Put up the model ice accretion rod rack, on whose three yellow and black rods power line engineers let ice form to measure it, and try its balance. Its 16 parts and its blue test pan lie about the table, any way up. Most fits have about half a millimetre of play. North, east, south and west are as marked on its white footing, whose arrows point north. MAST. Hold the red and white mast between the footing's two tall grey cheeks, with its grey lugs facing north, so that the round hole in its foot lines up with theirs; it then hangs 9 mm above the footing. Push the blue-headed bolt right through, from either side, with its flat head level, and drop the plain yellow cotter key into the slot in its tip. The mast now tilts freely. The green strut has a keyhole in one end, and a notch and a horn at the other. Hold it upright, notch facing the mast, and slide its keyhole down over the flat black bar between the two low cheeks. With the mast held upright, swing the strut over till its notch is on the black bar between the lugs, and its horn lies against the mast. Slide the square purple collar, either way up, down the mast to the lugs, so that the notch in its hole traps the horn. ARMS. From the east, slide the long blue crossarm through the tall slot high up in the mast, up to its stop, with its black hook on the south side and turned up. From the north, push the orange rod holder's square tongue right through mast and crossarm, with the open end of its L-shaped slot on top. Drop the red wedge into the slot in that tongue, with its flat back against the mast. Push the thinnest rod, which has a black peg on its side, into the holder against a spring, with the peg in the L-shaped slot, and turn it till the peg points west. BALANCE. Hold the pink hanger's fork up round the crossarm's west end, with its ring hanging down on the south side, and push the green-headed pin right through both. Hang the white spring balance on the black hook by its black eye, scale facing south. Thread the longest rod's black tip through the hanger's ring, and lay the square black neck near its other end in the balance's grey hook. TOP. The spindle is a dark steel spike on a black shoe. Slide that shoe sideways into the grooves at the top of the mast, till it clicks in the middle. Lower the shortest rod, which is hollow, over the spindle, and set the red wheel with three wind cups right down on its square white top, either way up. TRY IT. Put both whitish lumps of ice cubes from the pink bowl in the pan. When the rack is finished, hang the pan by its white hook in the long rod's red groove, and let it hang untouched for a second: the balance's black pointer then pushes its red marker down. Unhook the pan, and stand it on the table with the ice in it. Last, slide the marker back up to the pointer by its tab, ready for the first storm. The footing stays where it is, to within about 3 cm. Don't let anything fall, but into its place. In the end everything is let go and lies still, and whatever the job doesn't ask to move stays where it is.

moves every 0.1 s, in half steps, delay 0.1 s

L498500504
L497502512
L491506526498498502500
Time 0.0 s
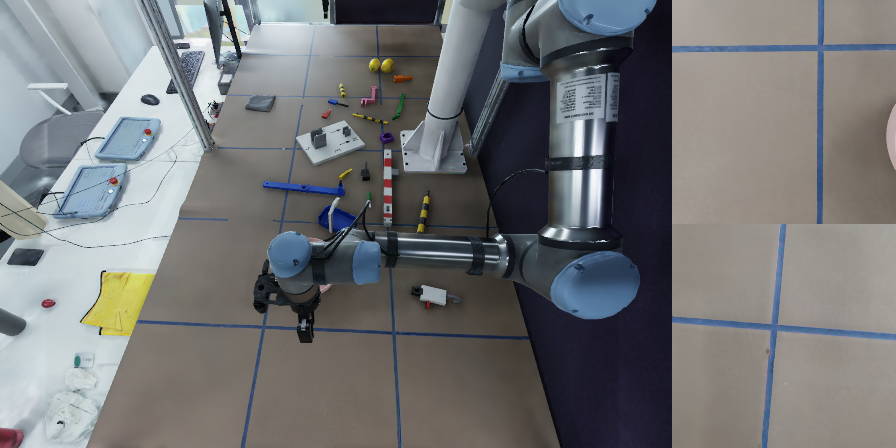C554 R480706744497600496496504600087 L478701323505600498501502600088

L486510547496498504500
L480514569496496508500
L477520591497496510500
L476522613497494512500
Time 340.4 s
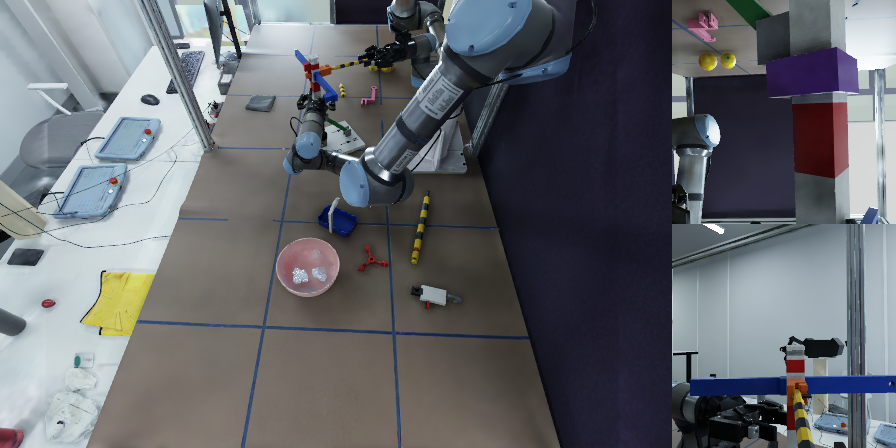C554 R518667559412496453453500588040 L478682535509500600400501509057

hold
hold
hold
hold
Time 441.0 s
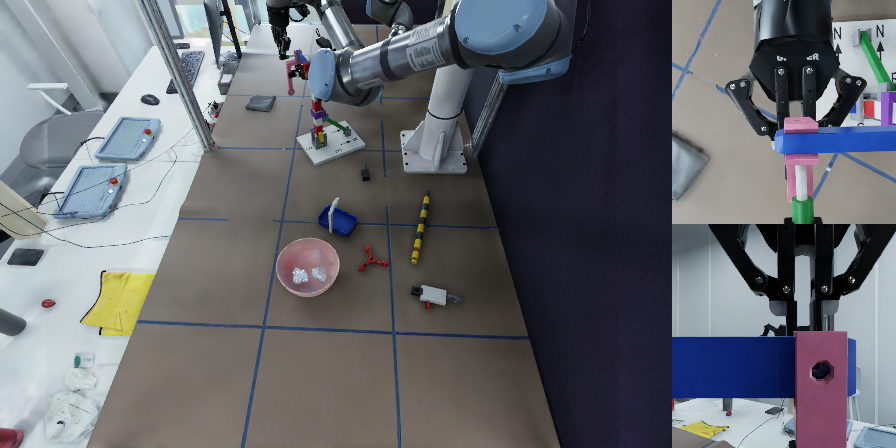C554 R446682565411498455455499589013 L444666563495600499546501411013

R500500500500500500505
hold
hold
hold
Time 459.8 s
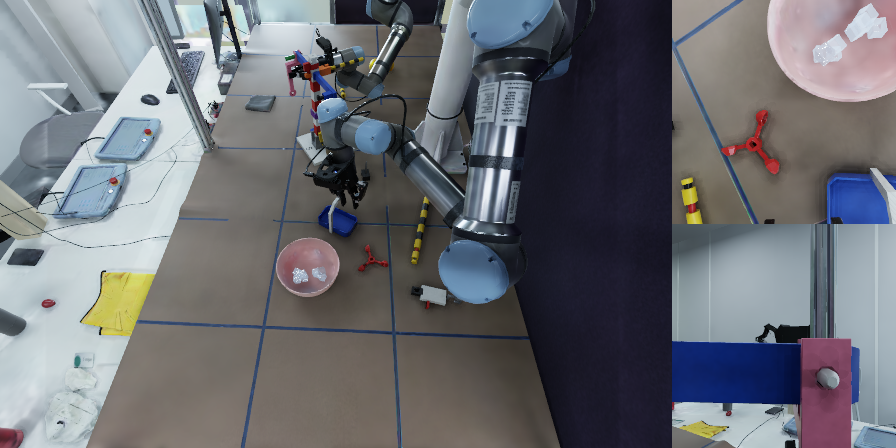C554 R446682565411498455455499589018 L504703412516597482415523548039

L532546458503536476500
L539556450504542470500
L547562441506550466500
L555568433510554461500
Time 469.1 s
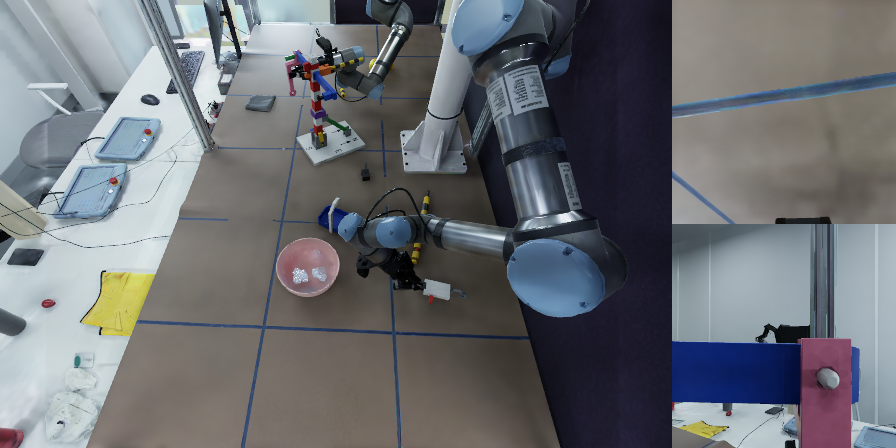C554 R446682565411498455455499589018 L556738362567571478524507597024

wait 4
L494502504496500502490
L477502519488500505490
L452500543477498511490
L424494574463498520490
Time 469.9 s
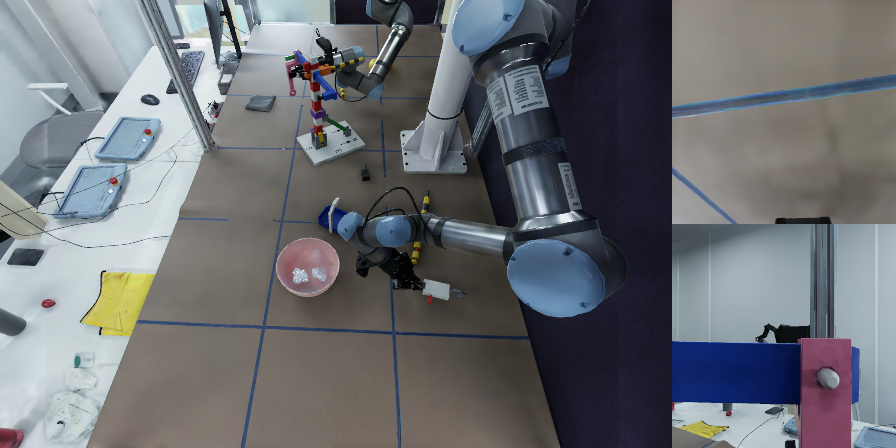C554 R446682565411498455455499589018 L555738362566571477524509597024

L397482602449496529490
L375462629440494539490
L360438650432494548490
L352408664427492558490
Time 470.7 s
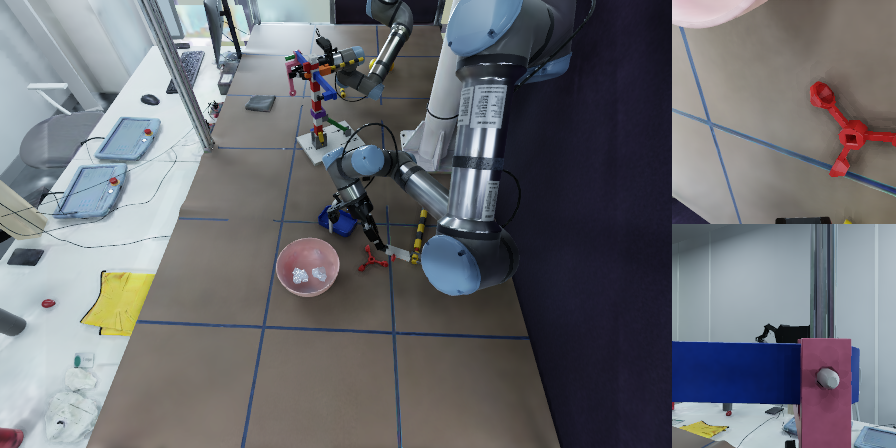C554 R446682565411498455455499589018 L527725391543571445507559581024

L406340625451496567490
L412330619454496569490
L423334606459498566490
L438354585469498556490
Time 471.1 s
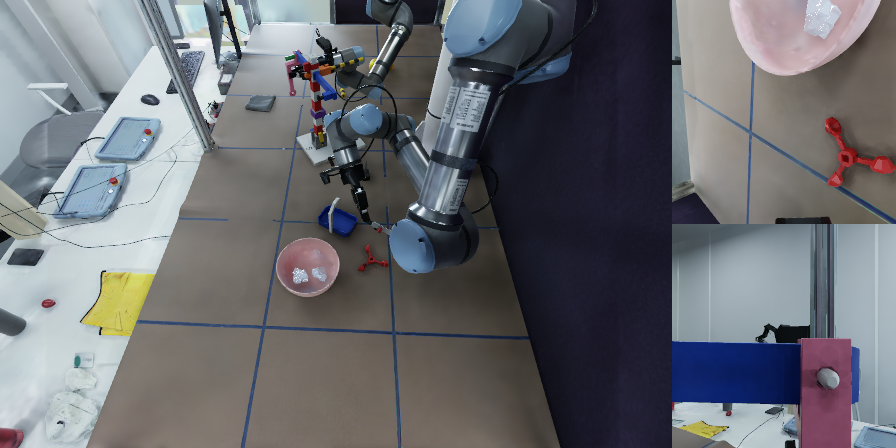C554 R446682565411498455455499589018 L515707406526567431488573567024

L455388562478500543490
L472426542487500529490
L485456525493500516490
L493478514496500508490
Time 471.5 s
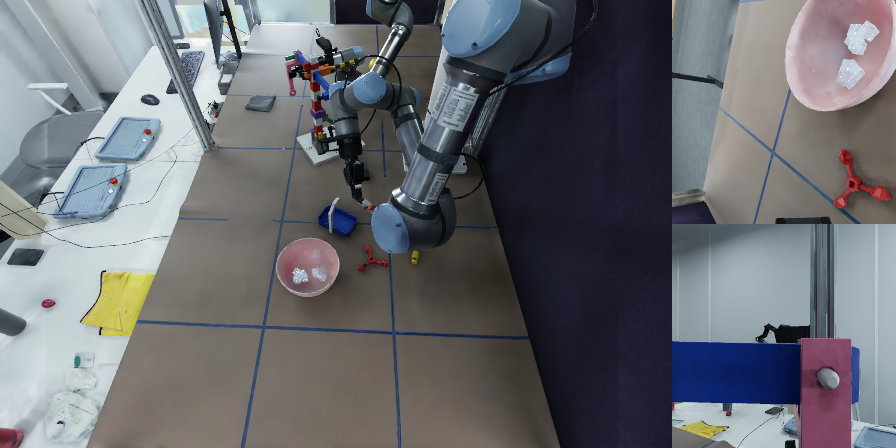C554 R446682565411498455455499589018 L509693414514563424473576559024

L498490508
L500496506
L500498504
hold
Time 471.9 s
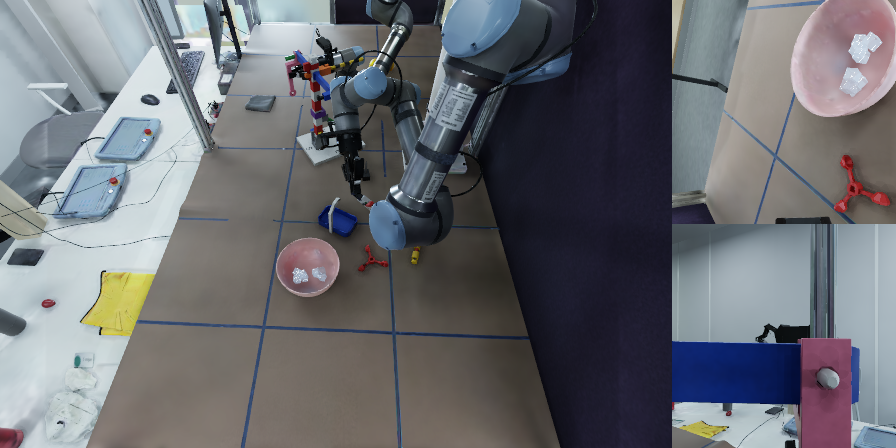C554 R446682565411498455455499589018 L509691415512563423471576558024

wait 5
L477494521507506510490
L420468582522518535490
L347420666546532570490
L358422656544528566490
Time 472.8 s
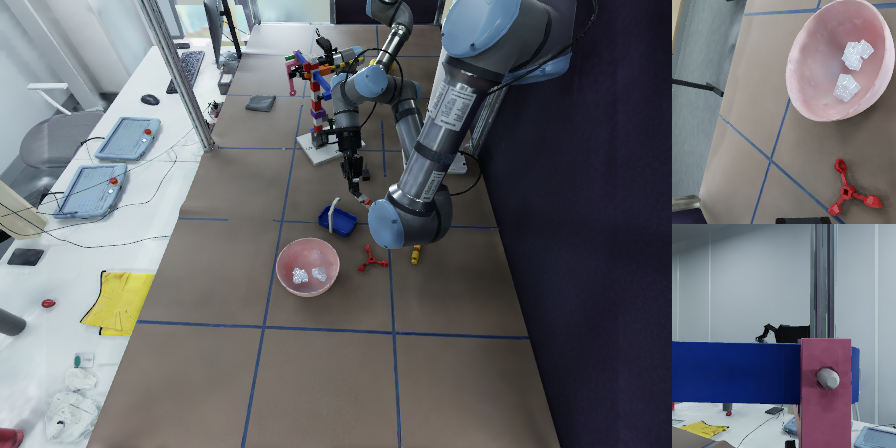C554 R446682565411498455455499589018 L505690419507566425469573561024

L313358720563534593490
L359378672550524571490
L341314713567526591490
L382348662552518569490
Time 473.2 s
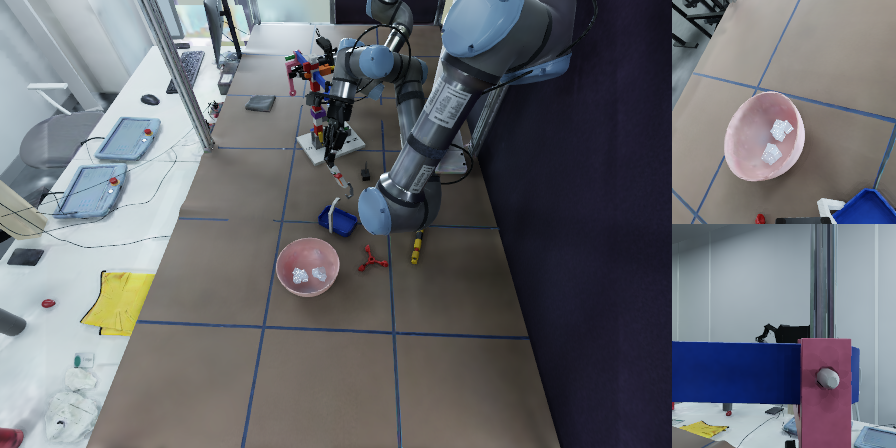C554 R446682565411498455455499589018 L486677441474577442459546579024

L383306674562518579490
L417348627547512558490
L432356610543510552490
L456400570530506534490
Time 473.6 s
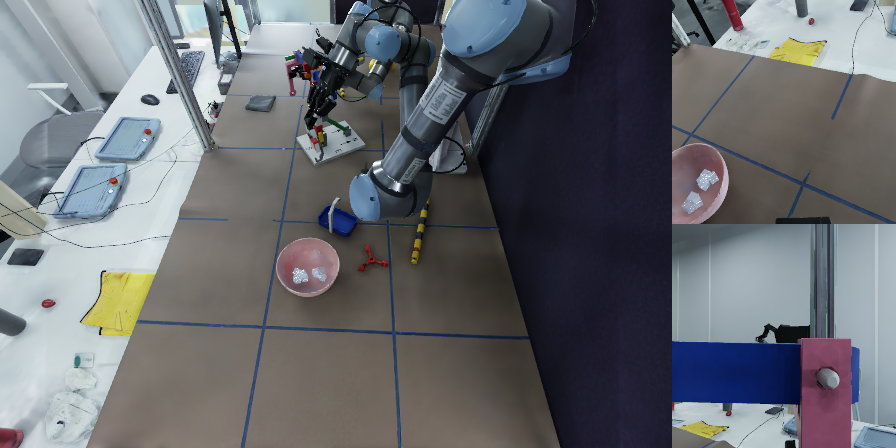C554 R446682565411498455455499589018 L472658461447576463457513589024

L472434544519502521490
L485462523511500511490
L493478510506500506490
L494488504
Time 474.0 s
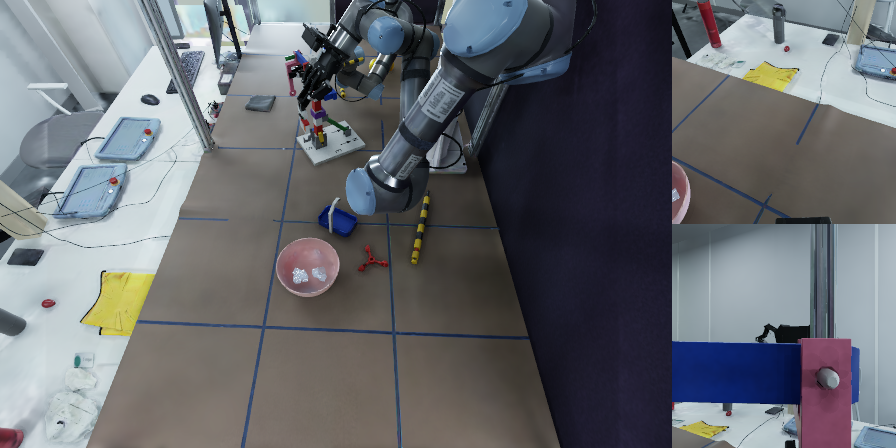C554 R446682565411498455455499589018 L468649468438573472458500591024

L496492502
L498496500
hold
hold
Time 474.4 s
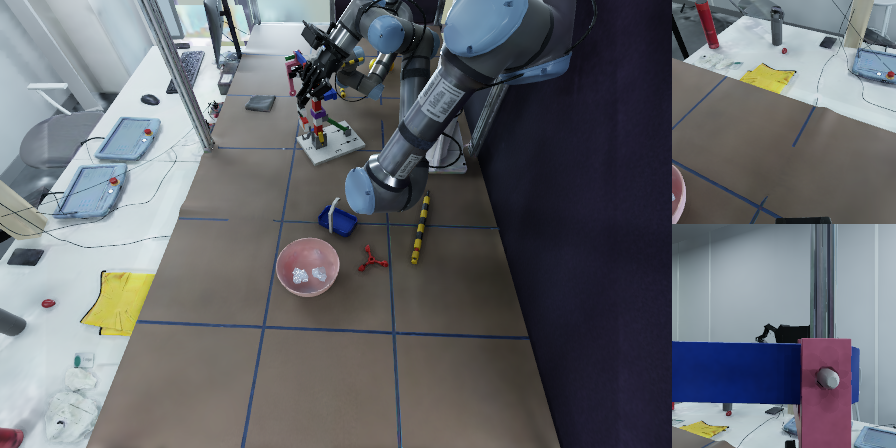C554 R446682565411498455455499589018 L468647469438573473458498591024

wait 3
L504522532498498500490
L517568603494494498490
L541610676492490498490
L554618697492492498490
L549594662492494498490
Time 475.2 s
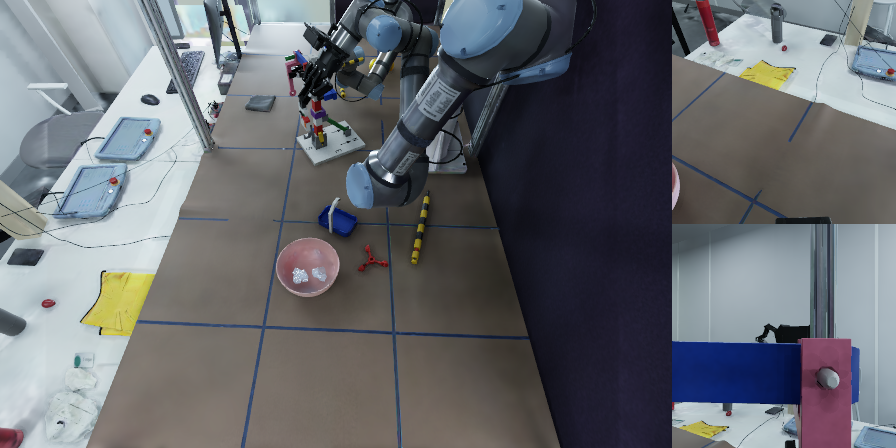C554 R446682565411498455455499589018 L469653478438573470456500590024

L538562610496496498490
L525534563
L514516531
L509508516
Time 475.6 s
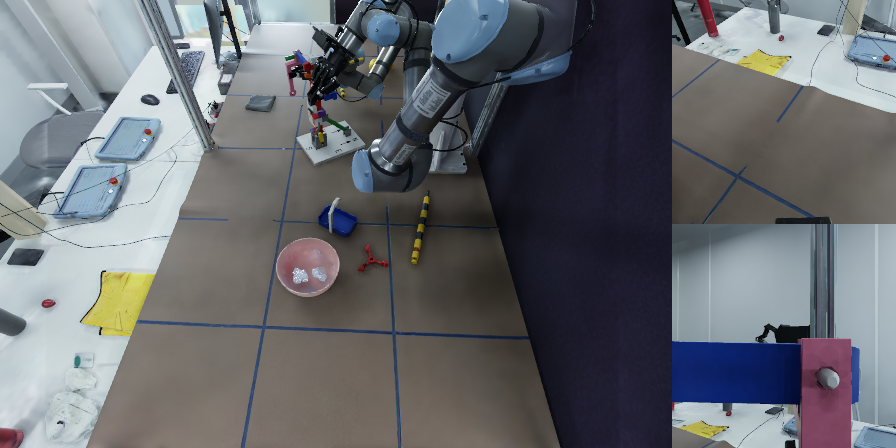C554 R446682565411498455455499589018 L474662493439572467454502589024

L504504508
L502502504
hold
hold
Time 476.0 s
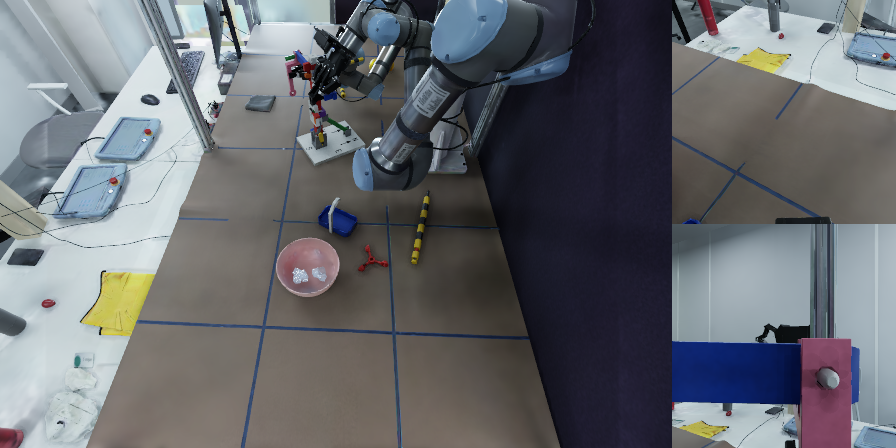C554 R446682565411498455455499589018 L474663495440572467454502589024

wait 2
L502500500
hold
L504500502
L506500502
L506500504
L506498504502500502490
L506498504
L508498504
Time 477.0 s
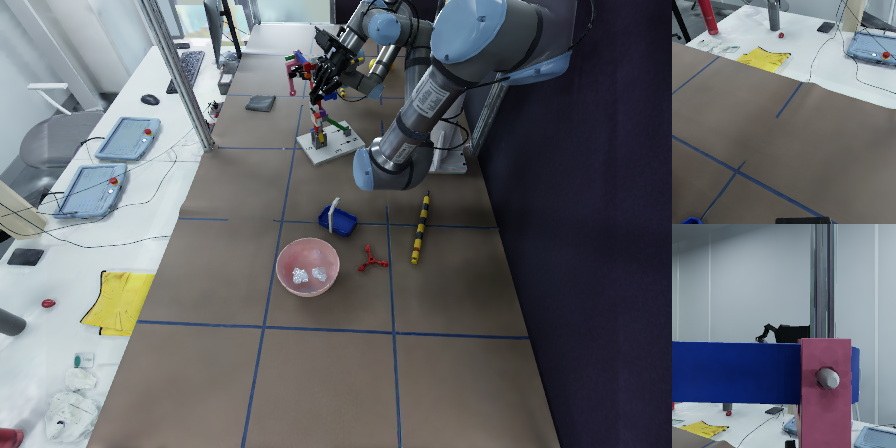C554 R446682565411498455455499589018 L475663495440573467454502589024

L508498504
L508498504
L508500504
L506498504
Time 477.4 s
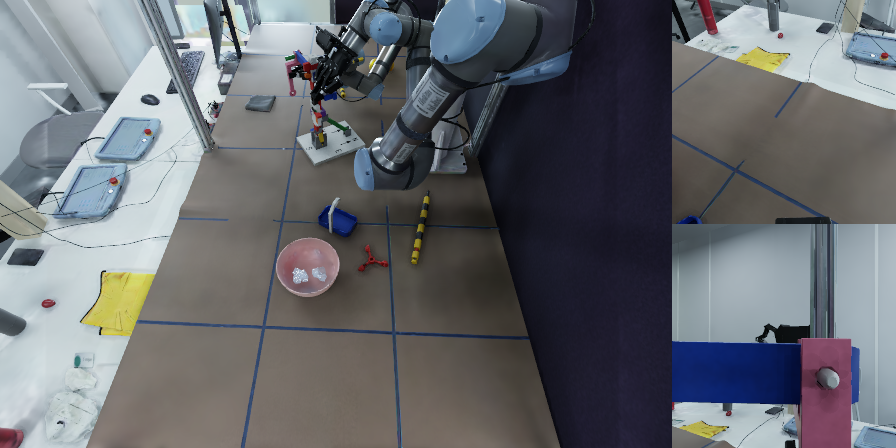C554 R446682565411498455455499589018 L476663496439572467454501589024

L506498506
L506498506
L508498506
L508498504
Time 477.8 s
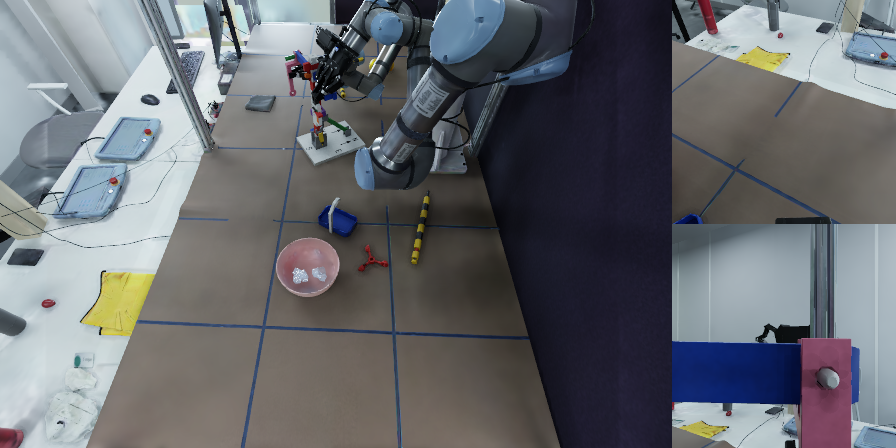C554 R446682565411498455455499589018 L477663496439572467454501589024

L508500504
L508498504
L506500504
L506498504
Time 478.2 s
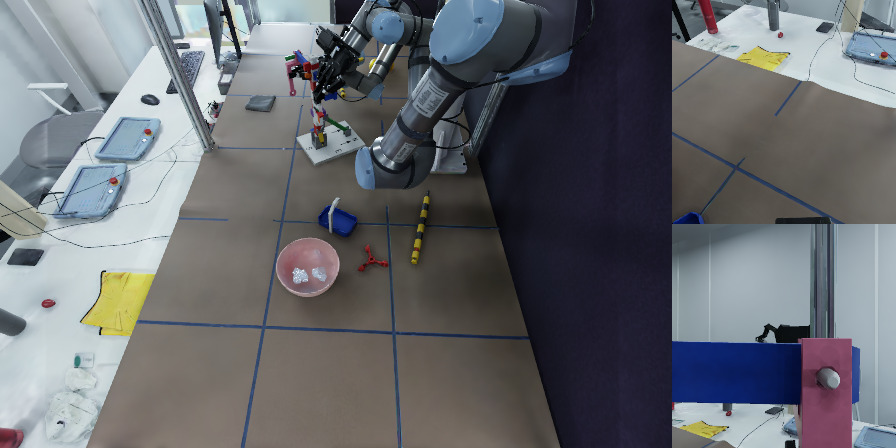C554 R446682565411498455455499589018 L478663497439572467454501589024

L506498504
L506498504
L506498504
L506498506
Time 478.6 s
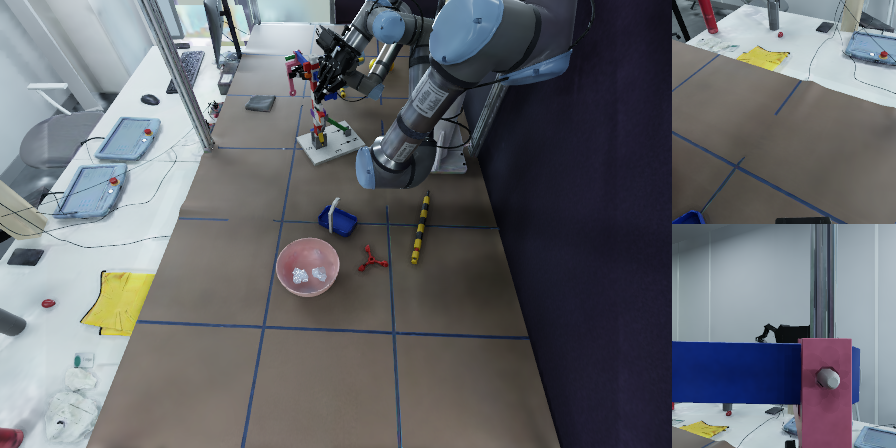C554 R446682565411498455455499589018 L479663497439572467454501589024

L508498506
L508498506
L506500504
L506500504
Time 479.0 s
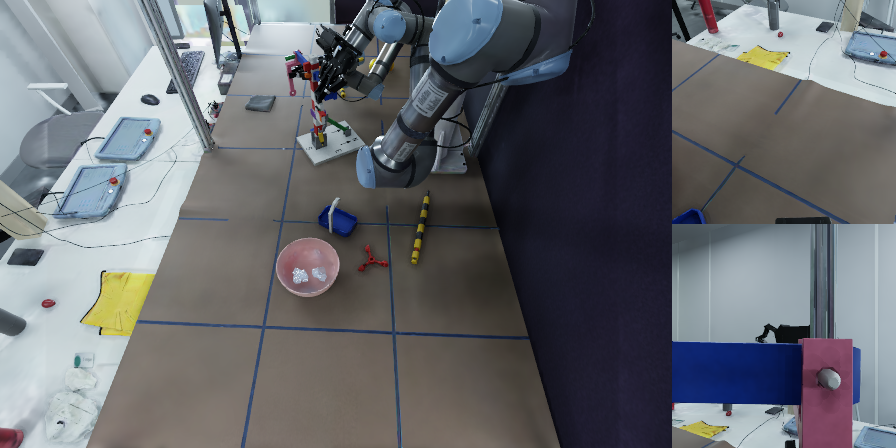C554 R446682565411498455455499589018 L479663497439572467454501589024

L506500504
L506498504
L506498504
L508498504
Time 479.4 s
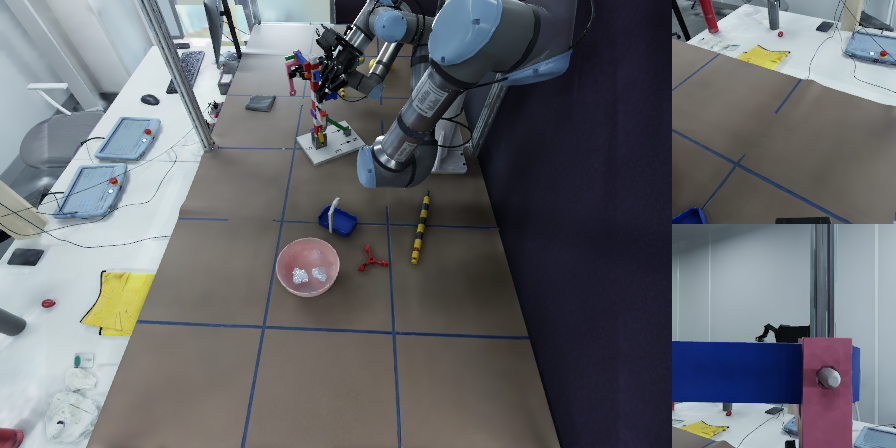C554 R446682565411498455455499589018 L480663498439572467454501589024

L508498506
L508498506
L506498504
L506498504
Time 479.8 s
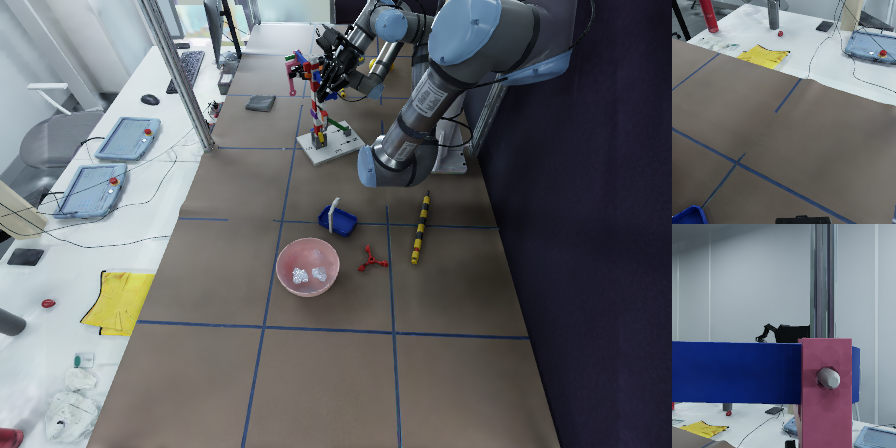C554 R446682565411498455455499589018 L481663498439572467454501589024

L506498504
L506500504
L506500504
L504500502
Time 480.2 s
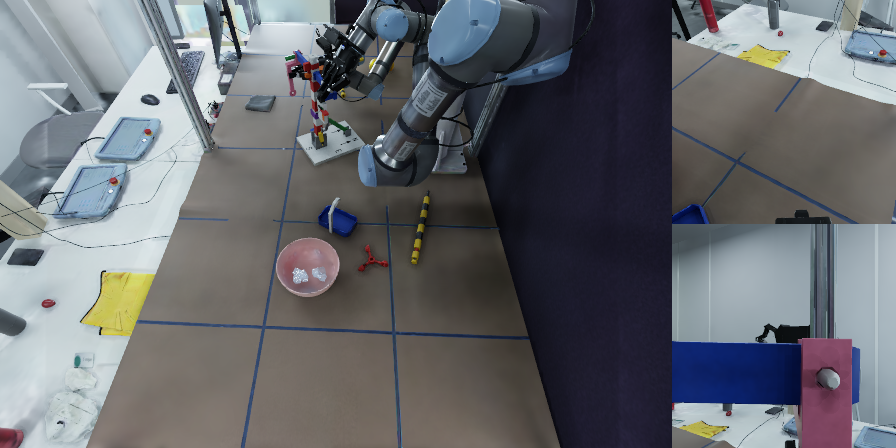C554 R446682565411498455455499589018 L482663499439572467454501589024

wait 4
L500500500
L500502500
L500504500
L500506500
L500508500
L500508500
L500510500
L500510498
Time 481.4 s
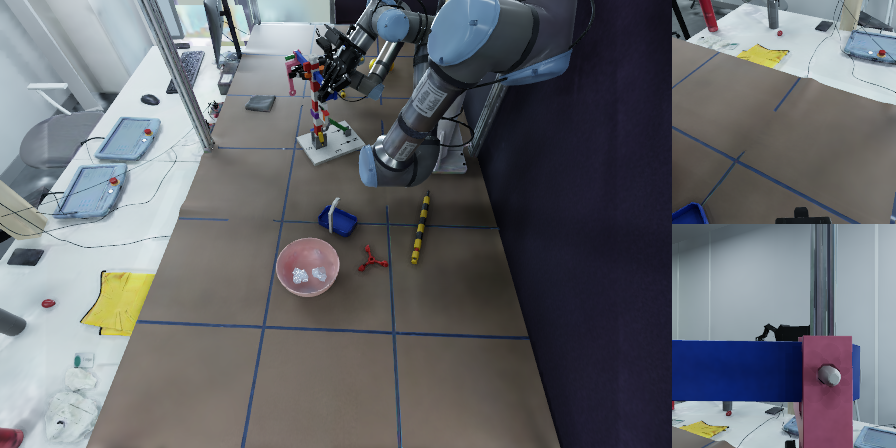C554 R446682565411498455455499589018 L482663499439572468454501589024

L500512498
L500510498
L498508498
L498506498
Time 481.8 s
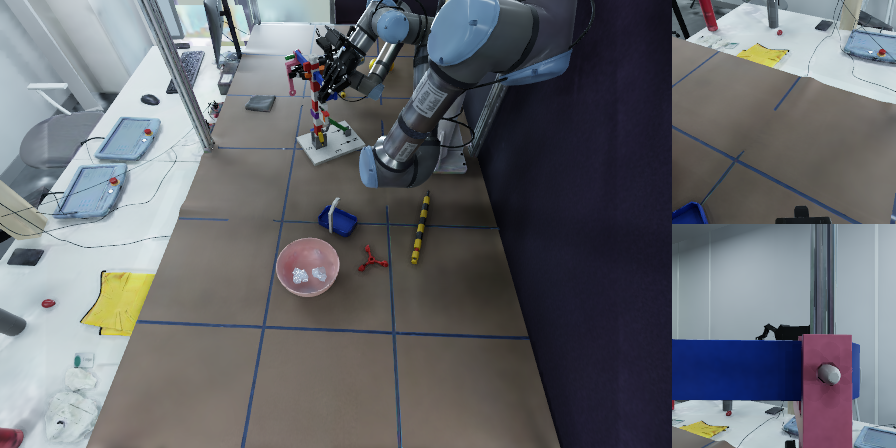C554 R446682565411498455455499589018 L482664499439572468454501589024

L498504500
hold
hold
hold
